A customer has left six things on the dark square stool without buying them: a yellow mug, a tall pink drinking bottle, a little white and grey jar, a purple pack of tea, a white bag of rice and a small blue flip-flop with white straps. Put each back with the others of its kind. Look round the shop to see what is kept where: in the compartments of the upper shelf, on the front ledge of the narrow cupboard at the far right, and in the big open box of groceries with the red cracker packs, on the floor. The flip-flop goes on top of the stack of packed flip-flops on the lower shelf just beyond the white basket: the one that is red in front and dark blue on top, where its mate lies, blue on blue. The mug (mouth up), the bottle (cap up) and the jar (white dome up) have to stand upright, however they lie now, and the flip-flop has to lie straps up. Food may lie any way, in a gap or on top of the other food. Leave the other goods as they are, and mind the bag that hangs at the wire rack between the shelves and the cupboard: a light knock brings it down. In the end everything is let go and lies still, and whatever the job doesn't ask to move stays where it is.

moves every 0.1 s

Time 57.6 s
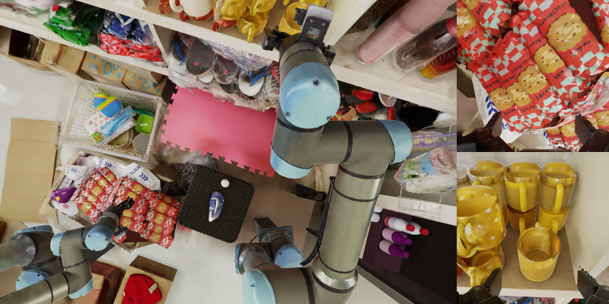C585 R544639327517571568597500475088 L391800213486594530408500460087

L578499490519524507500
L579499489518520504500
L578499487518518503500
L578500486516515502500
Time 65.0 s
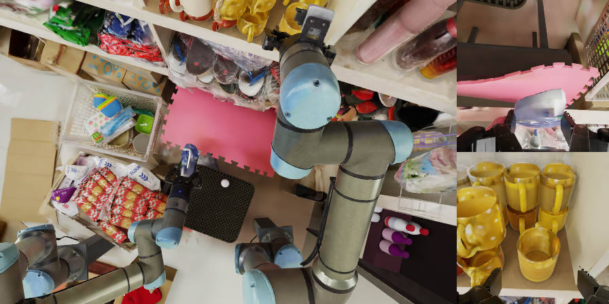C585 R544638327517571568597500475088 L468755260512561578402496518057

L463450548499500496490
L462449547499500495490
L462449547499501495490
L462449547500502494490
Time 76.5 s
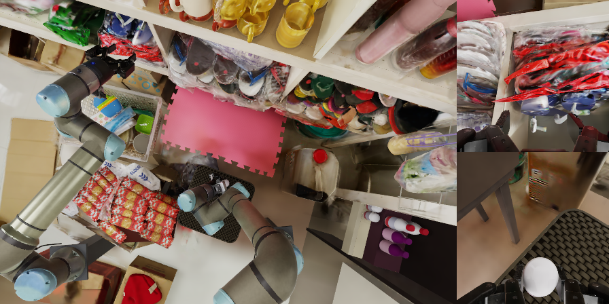C585 R510814234550585518534500406039 L421713352537557573411500545071

R500500500500500500461
R500500500500500500461
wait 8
R500497500
R500493500
R500483500
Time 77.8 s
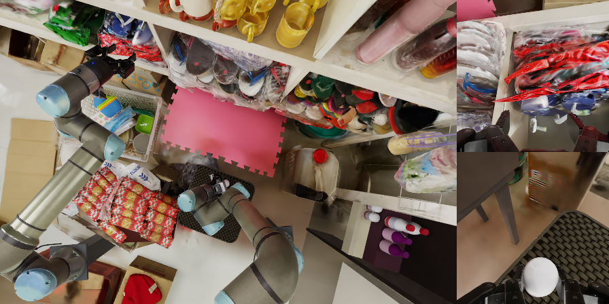C585 R510812234550585518534499406039 L421713352537557573411500545071

R500476501
R507466500
R514461500500501500490
R531460497498502501490
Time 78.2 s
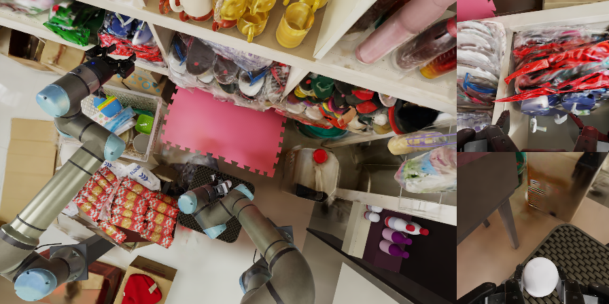C585 R513801234550585517534499406039 L421713352537557573411500545071

R542463495497504501490
R559472489496505502490
R566478486496507501490
R574484483496508502490
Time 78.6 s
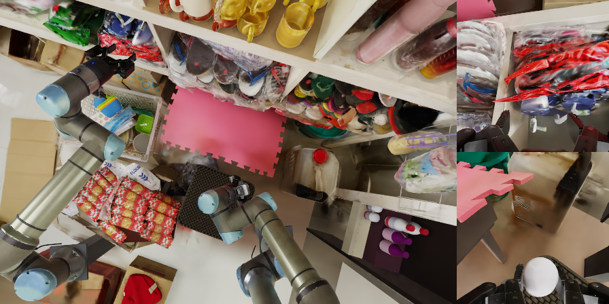C585 R534791230549586510527495404039 L421713352537557573411500545071

R574485483497509502490
R575487481498509502490
R574488480498510502490
R574488480499511501490
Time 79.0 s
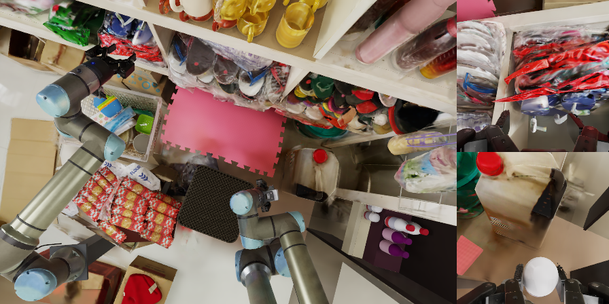C585 R561786223548588501516493402039 L421713352537557573411500545071

R574488480499513501490
R574486479500513500490
R574484478500514500490
R572481476501514499490
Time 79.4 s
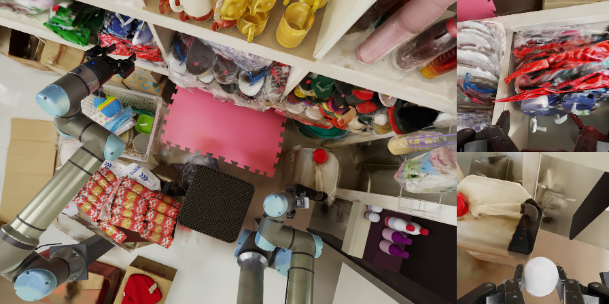C585 R587781216547588493499493400039 L421713352537557573411500545071

R571479475501514499490
R569476472502513498490
R568475470502512498490
R565474467502510498490
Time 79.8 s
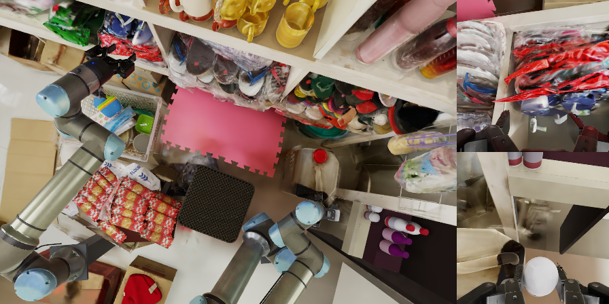C585 R612772205547587487483495402039 L421713352537557573411500545071

R564474465502509498490
R557475466502506497490
R551477468502505496490
R539481475502502497490
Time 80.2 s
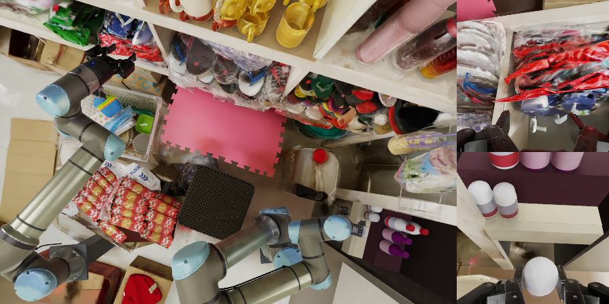C585 R632764193549586486475498403039 L421713352537557573411500545071

R532484479502501497490
R521490486
R515493490
R507496496
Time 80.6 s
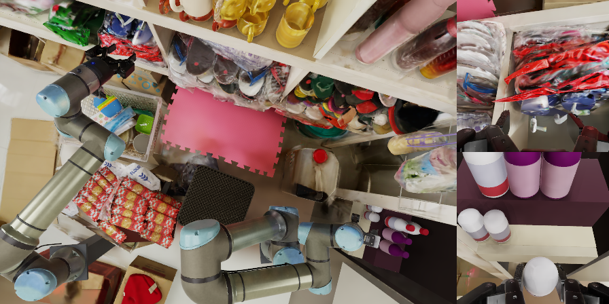C585 R639761188551585487475500403039 L421713352537557573411500545071

R503498498
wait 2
R504500499
R508501498
R518504495
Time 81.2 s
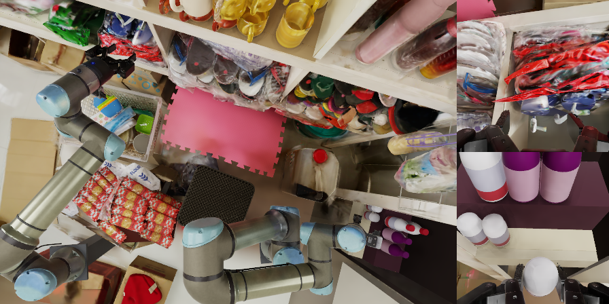C585 R641761188551585487475500403039 L421713352537557573411500545071

R526506493
R531508492
R531508492
R528508493
